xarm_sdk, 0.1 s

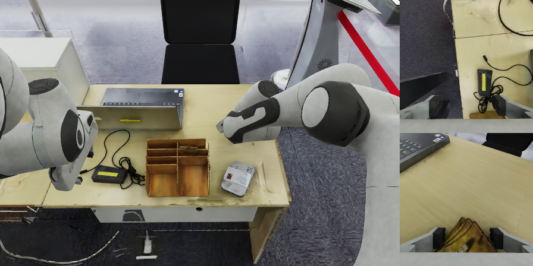R 722 -142 14, 35 23 -91, 55 -83 0, 64. L 419 316 170, -1 1 -100, 99 -11 -1, 73. Camera -1 5 807, 65 -1 -76, -1 -100 1
right.set_servo_cartesian([721.5, -142.1, 14.2, 180.0, -24.7, 33.4])
right.set_gripper_position(700)
left.set_servo_cartesian([419.4, 315.6, 169.9, -179.4, -0.4, 83.8])
left.set_gripper_position(799)

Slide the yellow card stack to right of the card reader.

right.set_servo_cartesian([682.4, -159.7, 22.5, 180.1, -23.0, 34.9])
right.set_gripper_position(659)
left.set_servo_cartesian([419.2, 315.7, 170.1, -179.4, -0.4, 83.8])
left.set_gripper_position(801)
